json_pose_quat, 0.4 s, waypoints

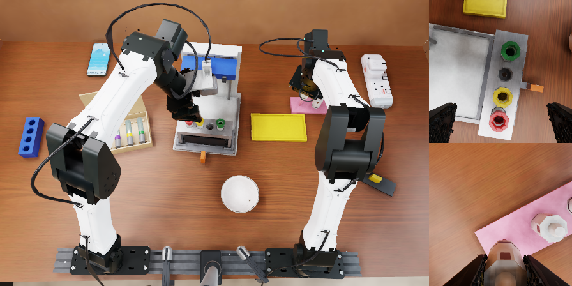R 500 -297 94, 32 -17 -93, -48 -87 -1, 25. L 370 33 205, 1 -45 -90, -100 -8 3, 70. Camera -44 -21 886, 41 1 -91, 1 -100 0
{"right": {"position": [0.500, -0.297, 0.094], "rotation": [0.042, 0.951, -0.247, 0.181], "gripper": 0.025}, "left": {"position": [0.370, 0.033, 0.205], "rotation": [0.165, 0.718, -0.657, 0.159], "gripper": 0.070}}

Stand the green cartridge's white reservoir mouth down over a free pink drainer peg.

{"right": {"position": [0.500, -0.297, 0.091], "rotation": [0.042, 0.949, -0.255, 0.179], "gripper": 0.000}, "left": {"position": [0.366, 0.023, 0.147], "rotation": [0.130, 0.664, -0.727, 0.116]}}
